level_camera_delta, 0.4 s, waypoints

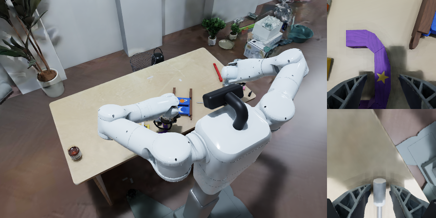R 376 1081 908, 5 100 0, -7 0 -100, 27. L 12 1069 736, -6 97 25, 97 0 24, 45. Camera 1099, 0 78 62, 100 0 0

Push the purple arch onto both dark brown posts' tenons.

R500500500500500500501 L500510502500500501455
